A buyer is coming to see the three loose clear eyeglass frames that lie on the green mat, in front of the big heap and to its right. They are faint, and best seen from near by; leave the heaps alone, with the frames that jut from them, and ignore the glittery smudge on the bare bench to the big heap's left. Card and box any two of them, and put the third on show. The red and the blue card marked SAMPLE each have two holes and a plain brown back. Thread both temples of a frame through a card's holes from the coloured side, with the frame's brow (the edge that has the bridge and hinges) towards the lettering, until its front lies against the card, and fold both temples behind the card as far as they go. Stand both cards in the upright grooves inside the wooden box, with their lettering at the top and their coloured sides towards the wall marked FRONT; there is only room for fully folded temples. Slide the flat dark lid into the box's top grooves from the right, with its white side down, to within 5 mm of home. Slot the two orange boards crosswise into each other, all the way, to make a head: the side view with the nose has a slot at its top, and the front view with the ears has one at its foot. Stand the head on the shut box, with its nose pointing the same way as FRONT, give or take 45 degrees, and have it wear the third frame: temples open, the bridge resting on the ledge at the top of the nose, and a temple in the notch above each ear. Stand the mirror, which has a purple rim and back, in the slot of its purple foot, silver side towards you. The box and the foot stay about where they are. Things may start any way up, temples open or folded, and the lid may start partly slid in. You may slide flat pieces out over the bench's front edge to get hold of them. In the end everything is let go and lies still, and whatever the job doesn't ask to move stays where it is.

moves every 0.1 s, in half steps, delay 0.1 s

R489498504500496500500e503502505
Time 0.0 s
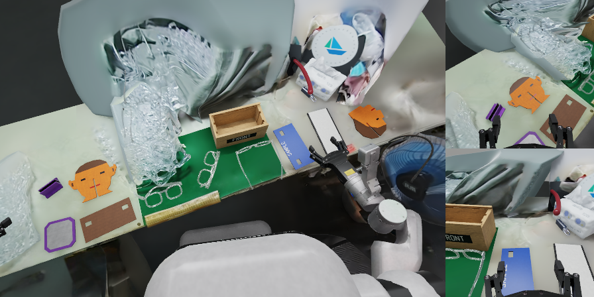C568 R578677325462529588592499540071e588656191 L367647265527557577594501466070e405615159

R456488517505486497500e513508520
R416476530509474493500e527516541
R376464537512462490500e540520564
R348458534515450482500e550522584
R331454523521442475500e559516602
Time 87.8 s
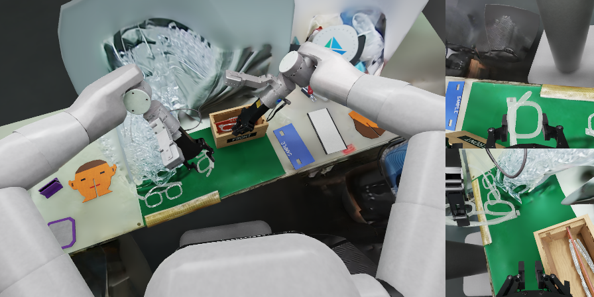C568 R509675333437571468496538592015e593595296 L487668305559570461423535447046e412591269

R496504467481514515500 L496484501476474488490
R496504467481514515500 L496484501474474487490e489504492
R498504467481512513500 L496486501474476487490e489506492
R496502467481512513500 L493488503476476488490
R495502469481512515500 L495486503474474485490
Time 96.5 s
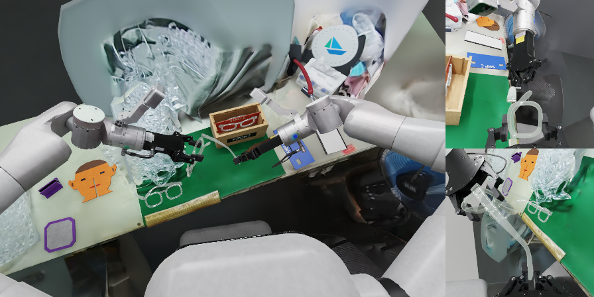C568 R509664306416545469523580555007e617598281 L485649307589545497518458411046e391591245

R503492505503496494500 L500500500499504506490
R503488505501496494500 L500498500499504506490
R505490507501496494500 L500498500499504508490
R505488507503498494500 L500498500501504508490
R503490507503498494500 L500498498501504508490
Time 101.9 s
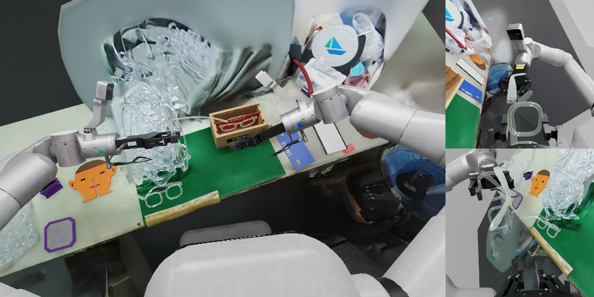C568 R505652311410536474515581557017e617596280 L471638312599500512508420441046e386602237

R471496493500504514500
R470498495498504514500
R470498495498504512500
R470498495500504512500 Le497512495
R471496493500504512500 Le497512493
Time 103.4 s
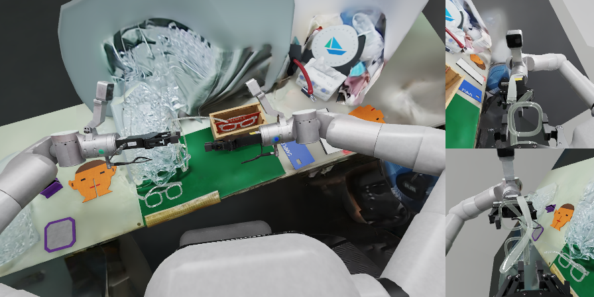C568 R489649310402509483498582557017e613604284 L471638312599500512508420441046e386603236

R488500498499502504500
R488500498499502506500 Le499512496
R490502496 Le499512496
R490500498499500504500
R490500500501502504500
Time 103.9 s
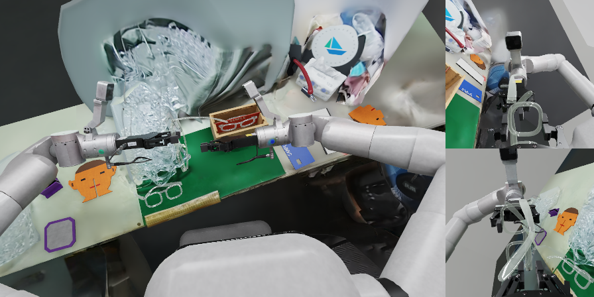C568 R486648310401505484496582556017e612606285 L471639312599500512508420441046e385605236

R490500498499502504500
R490500496499502504500
R489500496499502506500
R489502496
R490502498499500504500
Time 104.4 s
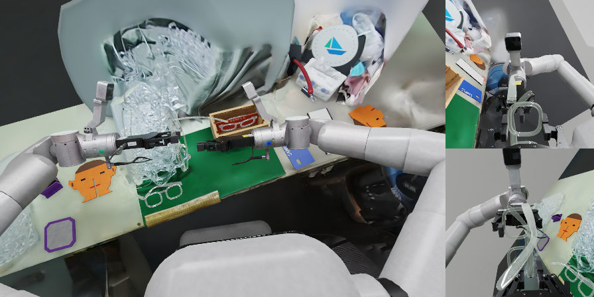C568 R484648310401501486493582556017e610608286 L471638312599500512508420441046e385605236

R494500501
hold
hold
hold
R486502502501506504500
R475504502503510509500
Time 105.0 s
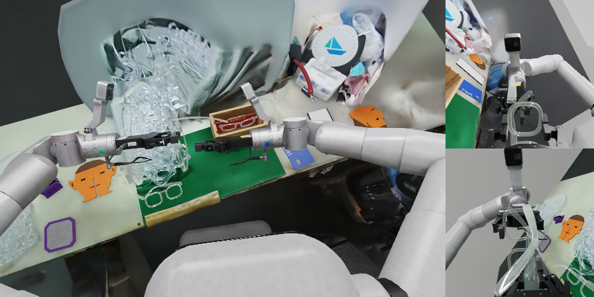C568 R482647311401499488492581557017e609609287 L471638312599500512508420441046e385605236

R472504495501508508500
R476504496499506506500
R486502498
R489502496
R486500498
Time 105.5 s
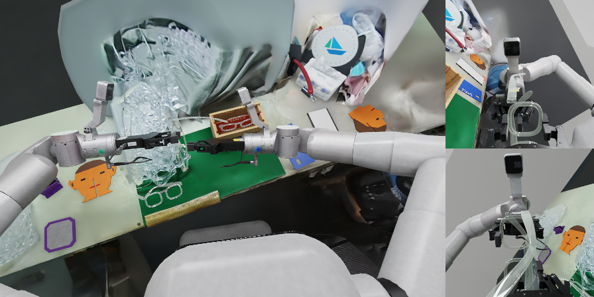C568 R477648310400495493491581558017e606612288 L471638312599500512508420441046e385605236

R484500499
R484500499
R486500500
R492500499500500502495
R498500500500500502495
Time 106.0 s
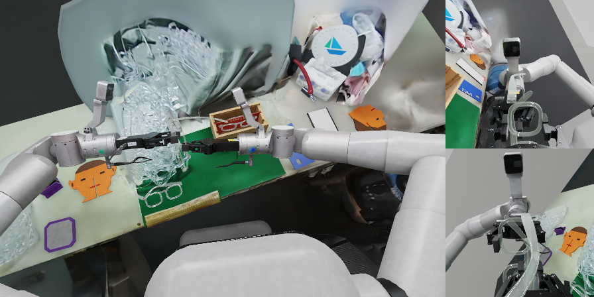C568 R474647310400494493491581558015e604613289 L471638312599500512508420441046e385605236

R500502500500500500494
R500500500500500500495
R500500500500500500495
R500500500500500500495
R500500500500500500495
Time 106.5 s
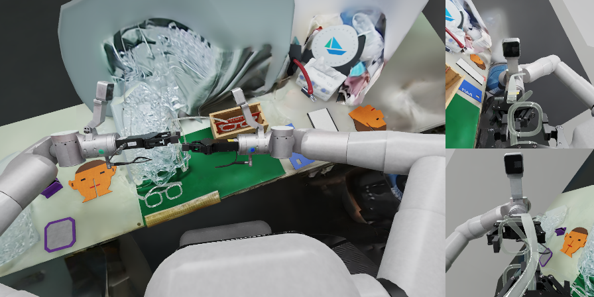C568 R474648310400494493491581558009e604613289 L471638312599500512508420441046e385605236

R500500500500500500495
R500500500500500500507
hold
hold
hold
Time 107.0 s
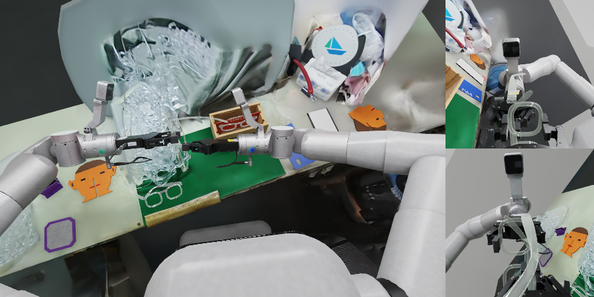C568 R474648310400494493491581558009e605614289 L471638312599500512508420441046e385605235

R510500502499510506500 L498500500500496498490
R518502501500520514500 L496500499501492494490
R525506498497524518500 L495504495501490492490
R527506499495524519500 L495504495499490492490
R527506497495524519500 L495504495499490492490
R525508496495524517500 L497504495501490492490
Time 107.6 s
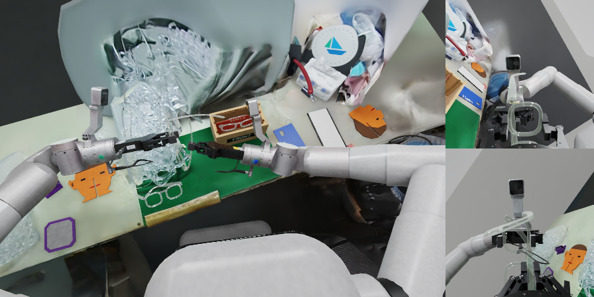C568 R479647311403478513490580559009e608620285 L470638312598494520507420440046e384606232

R523508496495524517500 L497506495501490492490
R523508496495522519500 L497504495499490492490
R523508494493522519500 L495504495499490492490
R519508493495522517500 L495504495499490492490
R511508494496514511500 L499504496501492496490
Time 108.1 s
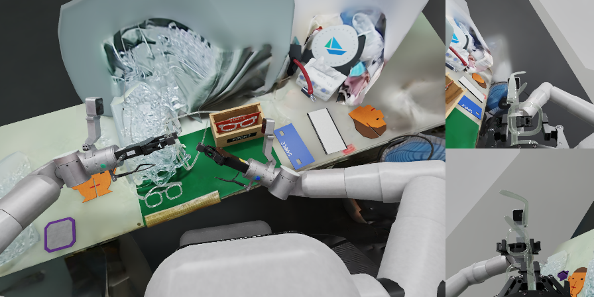C568 R485648311413464533490580559009e608629280 L469638311595487529507420440046e383607229

R509508493496512510500 L499504496501494496490
R513504496496514511500 L496500497501494494490
R513506494496514511500 L496502497499494494490
R511506494496514511500 L496502497499492494490
R509506495498512510500 L498502498501492496490
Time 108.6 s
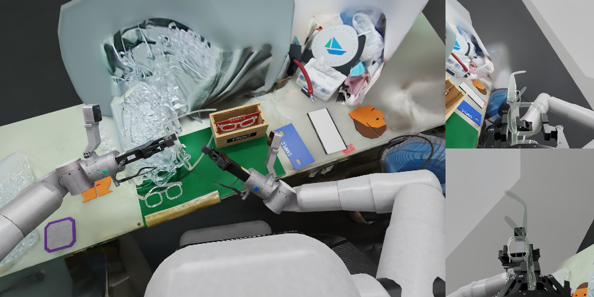C568 R488649310421457544489580559009e607636277 L468639311593483534507420440046e383608227

R507508495498512510500 L498502498501494496490
R507506495496510510500e495534473 L498502498501496496490
R507506493496510510500e497536469 L498502498499496496490
R509506493496512510500 L498502498499494496490
R509506493498512510500 L496502497501494496490
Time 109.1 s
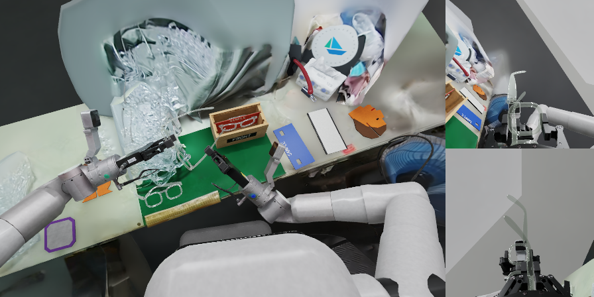C568 R490650310430451552489580559009e605643272 L468639310591480537507420440046e383609225

R509506495498512510500 L496502497501494494490
R505504497497506506500
R505506497497506506500e497526469 L498502500498496498490
R507504495499510508500e495534461 L498498500501494496490
R509508493496514510500 L498502498501494496490e498510487
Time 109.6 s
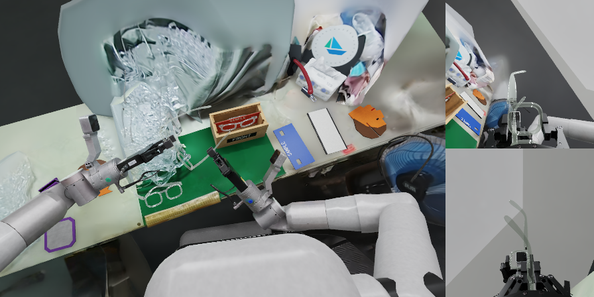C568 R492650309438447558488579560009e603649267 L467639310588477541507421440046e383610224

R509508493496512510500 L498502498501494496490e500512490
R505506497497506506500
R502504498
L497498504
L497496504
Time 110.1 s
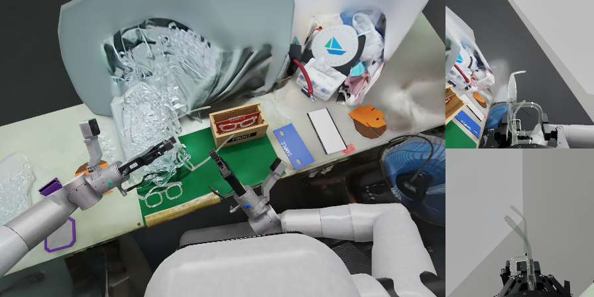C568 R493651308443446562488580559009e601653263 L468640309587475542507421440046e382611223

L497496504
L497498504
L498498502
L498498502
L498498502
L498500502
L498500502
hold
L498498502
R500502500500500500514
R500502500500500500508
hold
L505504497
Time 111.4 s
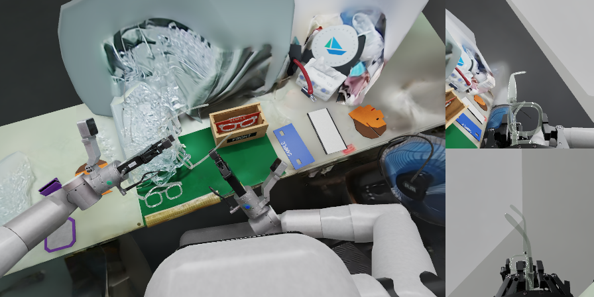C568 R493652308443446562488580559018e601654262 L467639310586475544508421439046e382611223

L503502496
L503502496
R510508490 L502502498
R517514483 L502500498
R520522481
R512514490e509510471
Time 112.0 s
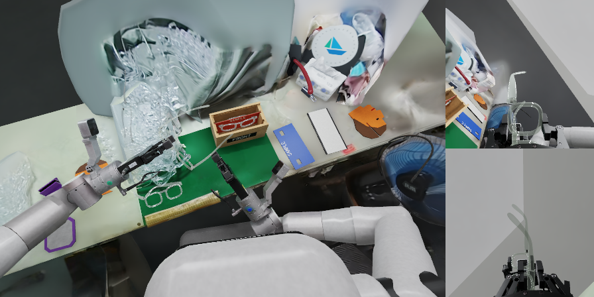C568 R495653305443445562488580559017e602654260 L467640310587475543507421439046e382611223

R510512492e507510469
R512514492
R510514488
R510510490
R510510490
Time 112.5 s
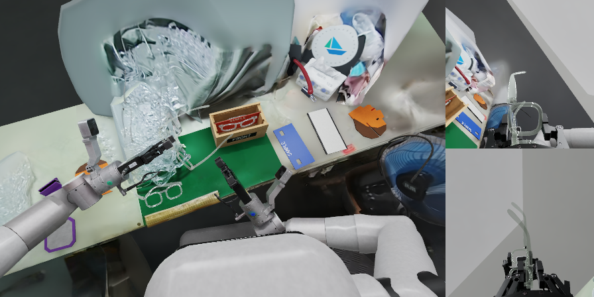C568 R497655303443446562488580559017e604656255 L467640310587475543507421440046e382611223

R510512492e507508471
R507510493e505508468
R507510497
R502504498
hold
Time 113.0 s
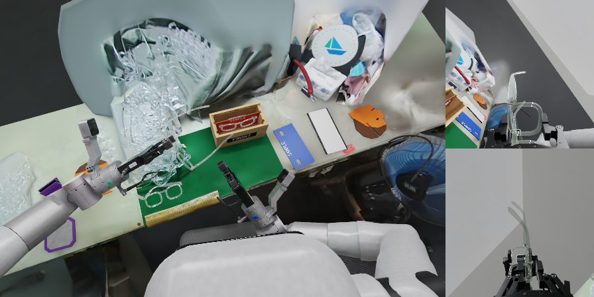C568 R499657302443446562488580559017e606655252 L467640310587475543507421440046e382611223

hold
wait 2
R521512510499500484540
R541524519495500469540
R557526524495502461540
R557522524497502461520
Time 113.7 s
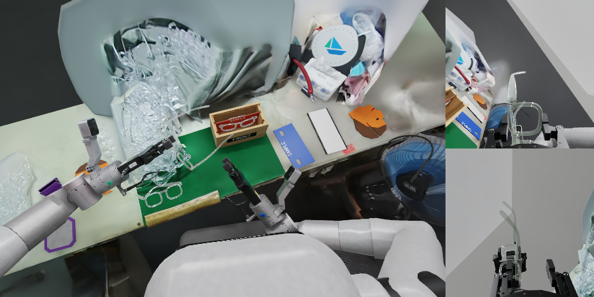C568 R505662305435459564503583556059e614648253 L467640310587475543507421440046e382611223

R555522524496500463509e564428495
R554524526494500462500e557428488
R559524524495502461500
R557524524495502461500
R556522526496502463500
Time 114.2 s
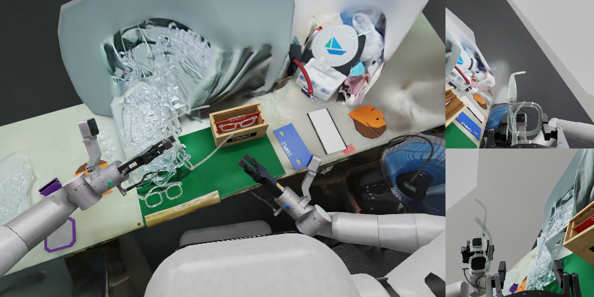C568 R518669310426488566532580551068e627630252 L467640310587475543507421440046e382611223

R556522526496500463500
R556524526495500461500
R556522526495502461500
R556520526496502463500
R554520526496502463500
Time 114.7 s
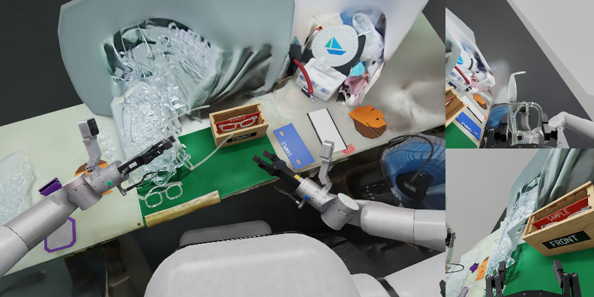C568 R531677316427517566557567546068e634614249 L467640310587475543507421440046e382611223

R556520528496502463500
R554518528496500463500
R556518528496500463500
R554516528496502463500
R554518528496502463500
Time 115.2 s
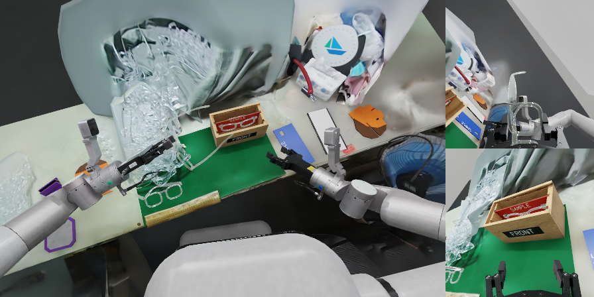C568 R546684321438545564578546543068e637604245 L467640310587475543507421440046e382611223

R552518527496500463500
R552518529496500463500
R552518529496500463500
R548516529498502467500
R540512525497502473500
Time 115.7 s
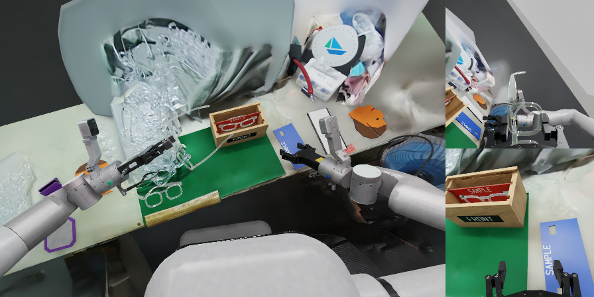C568 R559690327457566562589520540068e637601244 L467640310587475543507421440046e382611223

R527510519498500479500
R512504512500500488500
R510504510500500490500
R513506508498500489500
R512504510500500490500
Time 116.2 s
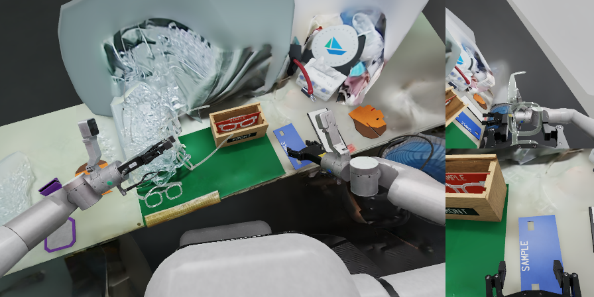C568 R565693330468573560591508540068e637602245 L467640310587475543507421440046e382611223

R510504510499500492500
R508506510499500492500
R508504510499500492500
R507504507499498492500
R505502507
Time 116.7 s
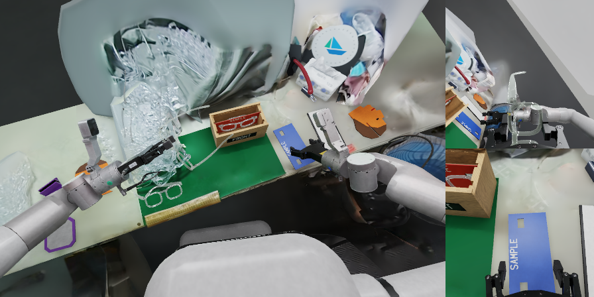C568 R568694331474576559592501540068e636603246 L467640310587475543507421440046e382611223

R501500506
R499500504
R498498502
R496498501
R496498501
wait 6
R487508526
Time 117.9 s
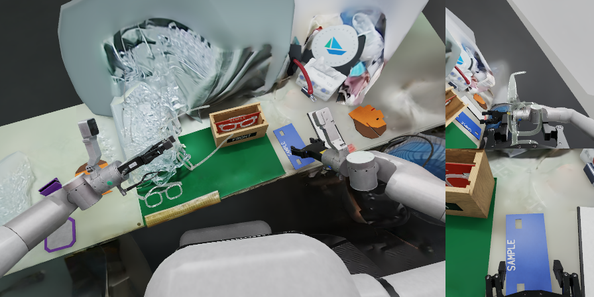C568 R569694332474576559592500540068e636605248 L467640310587475543507421440046e382611223

R477516553
R473516560
R471516560
R471518564
R471514560
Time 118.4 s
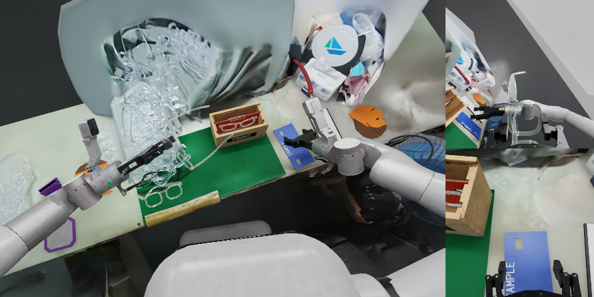C568 R563699345474577559592500540068e631613257 L467640310587475543507421440046e382611223

R469514560500502500500
R469518564
R470516558
R481526539
R489538527
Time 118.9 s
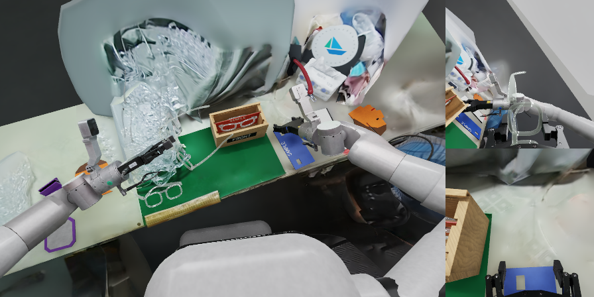C568 R556703359475576559592500539068e624621266 L467640310587475543507421440046e382611223

R496538511
R498530500
R503518494
R504514490
R509510481
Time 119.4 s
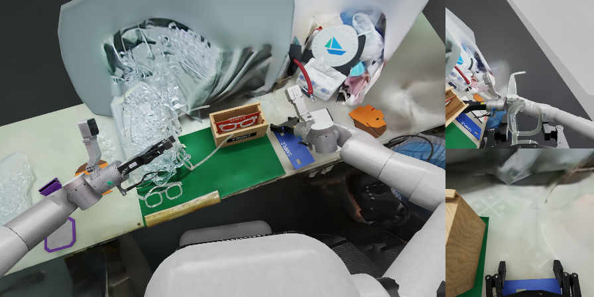C568 R555708360475576559592500539068e622624268 L467640310587475543507421440046e382611223

R513506474
R521506461
R523506451
R523508451
R522506457
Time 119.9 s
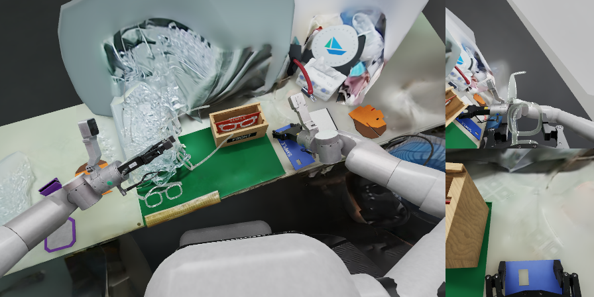C568 R558709351474576559592500540068e626622264 L467640310587475543507421440046e382611223

R518506467
R517506473
R510488490
R506470501
R513458484500500500460
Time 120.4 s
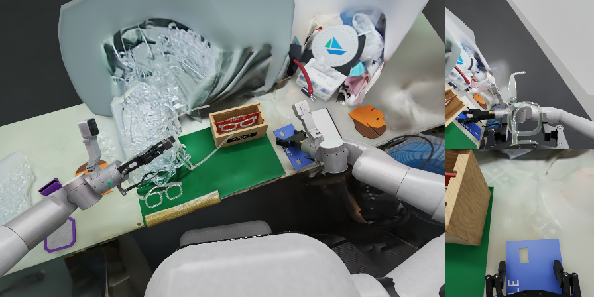C568 R560706347475577558592500540068e629618259 L467640310587475543507421440046e382611223

R526458458500500500460
R530474456500500498470
R531482451500500498489
R533484439
R538486436
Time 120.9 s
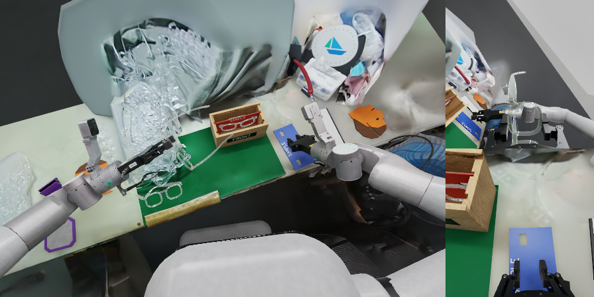C568 R564698336474576559591500540027e634610252 L467640310587475543507421440046e382611223

R528494454
R525496462
R521494463
R522494465
R517496471
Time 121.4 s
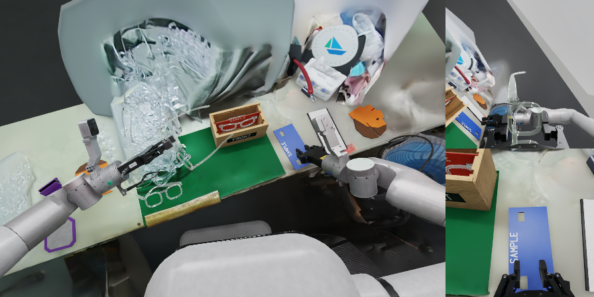C568 R569696326474576559592500540027e637602245 L467640310587475543507421440046e382611223

R514498476
R512498480
R511498484
R511498484
R511500484
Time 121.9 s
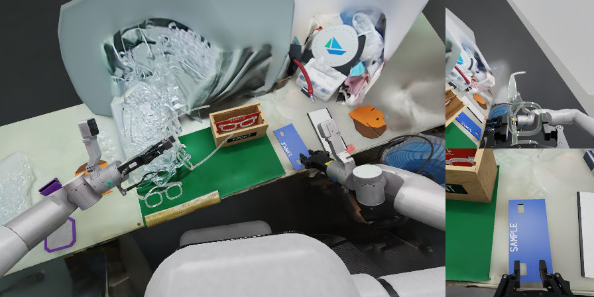C568 R571694322474577559592500540027e637598241 L467640310587475543507421440046e382611223

R511500484
R510500488
R507502493
R505502497
R503502496
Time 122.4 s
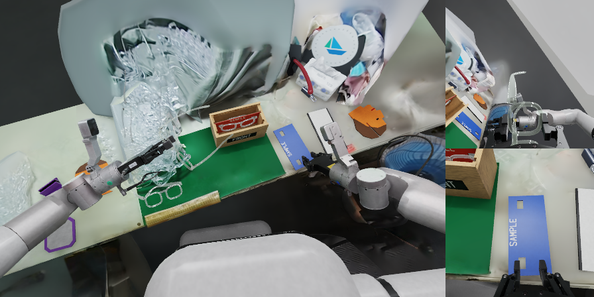C568 R573694320474577559592500540027e638597240 L467640310587475543507421440046e382611223

R503502496
R504502499
R504502499
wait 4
R489506527500500500540
R476514555500500500540
R465512573502500502530
R470506554502500502511
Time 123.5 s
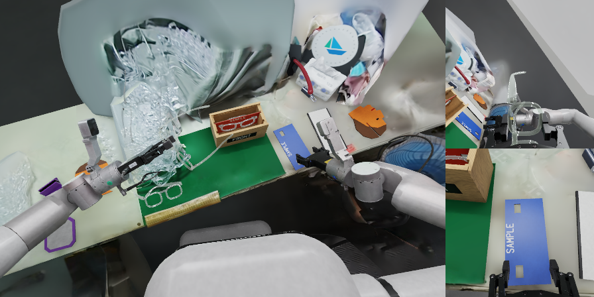C568 R570697328475577558592500540066e636602245 L467640310587475543507421440046e382611223

R471506552
R469510562
R463510573
R470506554
R471506552
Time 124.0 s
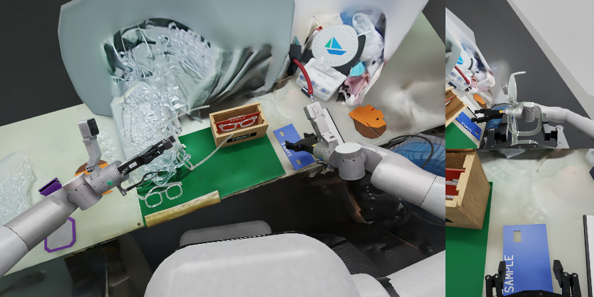C568 R564700341475577559592500540068e632612255 L467640310587475543507421440046e382611223

R469510562
R463510573
R469504551
R473516548
R473532552
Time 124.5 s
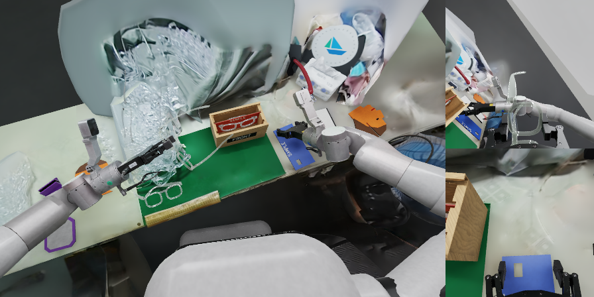C568 R559704354475577559592500539068e626620264 L467640310587475543507421440046e382611223

R477526539
R483518515
R493518505
R496516497
R497512491
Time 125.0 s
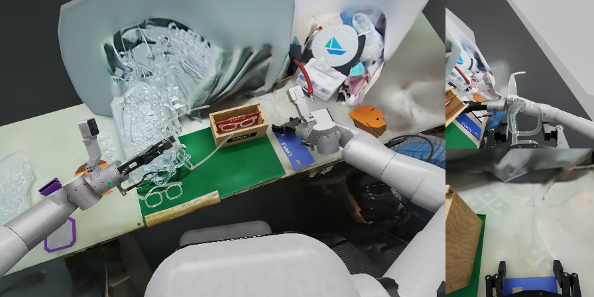C568 R557709359475577559592500539068e623624267 L467640310587475543507421440046e382611223

R501506484
R504506474
R513506460
R517506448
R516506452
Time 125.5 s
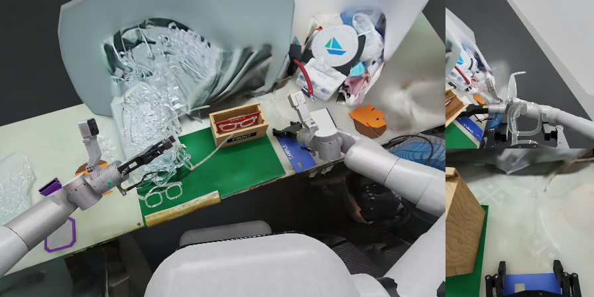C568 R559709353474576560592500540068e625622265 L467640310587475543507421440046e382611223

R515506460
R512506468
R509506471
R504488487
R500472500
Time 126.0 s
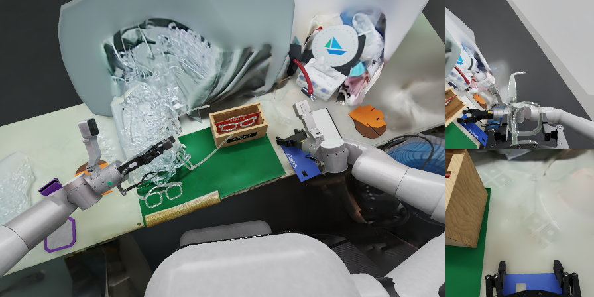C568 R561709346475577559592500540068e629618259 L467640310587475543507421440046e382611223

R510454479500500500460
R521446451502500500460
R532460434502500500470
R534474433500500500489
R532482434
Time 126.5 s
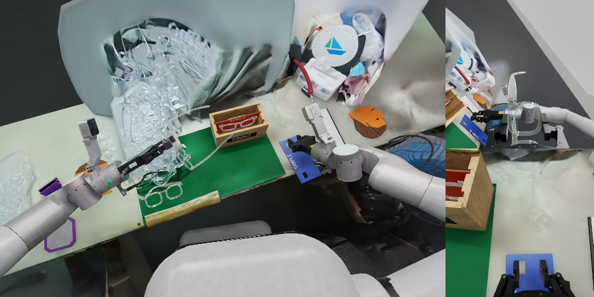C568 R566699336474576559592500540028e634610252 L467640310587475543507421440046e382611223

R522488457
R516490464
R514490466
R514492466
R513492474
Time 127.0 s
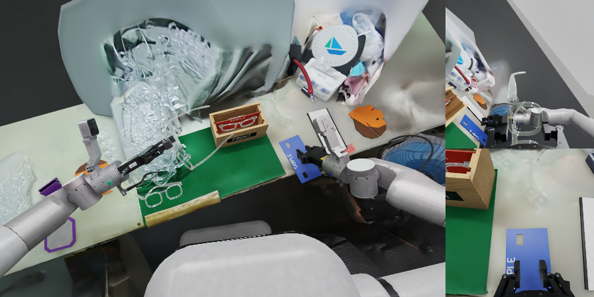C568 R570696326474577559592500540027e637602244 L467640310587475543507421440046e382611223

R508494477
R507494483
R505496485
R505496485
R505496485
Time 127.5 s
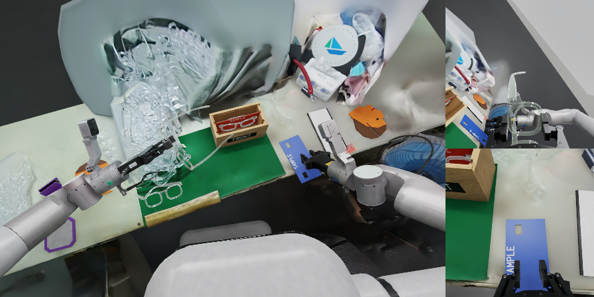C568 R572695322474577559592500540027e637598241 L467640310587475543507421440046e382611223

R505496485
R504496490
R501498496
hold
hold
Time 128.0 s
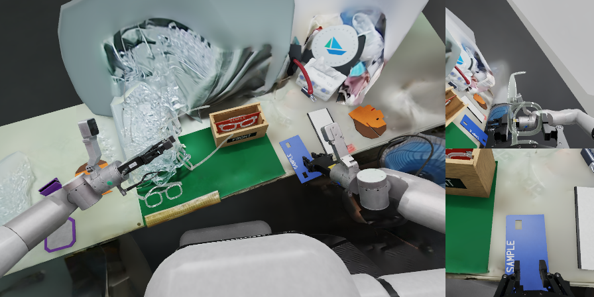C568 R573695320475577559592500540027e638594239 L467640310587475543507421440046e382611223

hold
R522492490515496495500
R548482482529492487500
R565490467529492483500
R563490466529492483500
R559496466530492481500
R556498469528492479500
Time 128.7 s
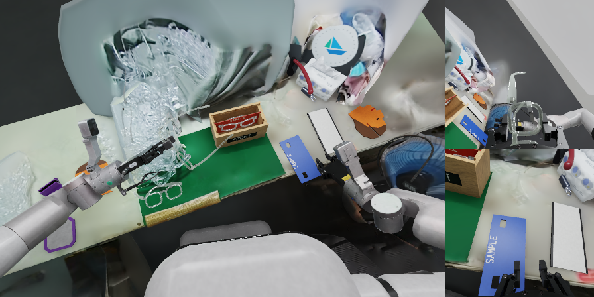C568 R585689316477558578586474544027e637588235 L467640310587475543507421440046e382611223

R548504470526492478500
R543504475528492479500
R535510476526492478500
R528514477524492478500
R520518479525492476500
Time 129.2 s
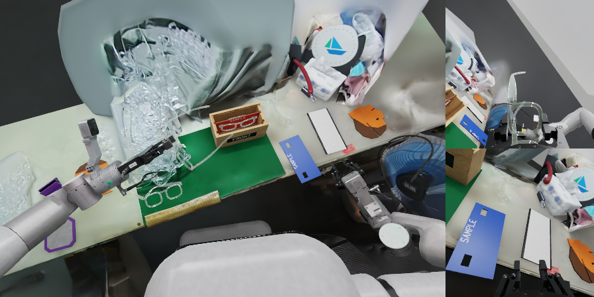C568 R595688311481540590574446540027e637591236 L467640310587475543507421440046e382611223

R514520480525490474500
R505524481523490474500
R503528482523492472500
R495532483523492472500
R491534484521494471500
